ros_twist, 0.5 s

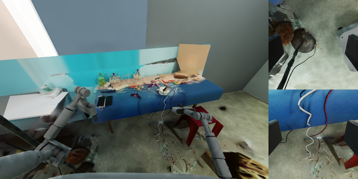R 663 -391 89, 80 2 -60, 3 -100 1, 88. L 511 387 124, 0 1 -100, -41 -91 -1, 88. Base. Camera 27 0 783, 81 3 -59, 2 -100 -2

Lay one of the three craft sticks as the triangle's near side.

right_twist: {linear: {x: 0.000, y: 0.000, z: 0.000}, angular: {x: 0.00, y: 0.00, z: 0.00}}
right_gripper: {position: 0.088}
left_twist: {linear: {x: 0.000, y: 0.000, z: 0.000}, angular: {x: 0.00, y: 0.00, z: 0.00}}
left_gripper: {position: 0.088}
cmd_vel: {linear: {x: 0.049, y: 0.006}, angular: {z: -0.091}}
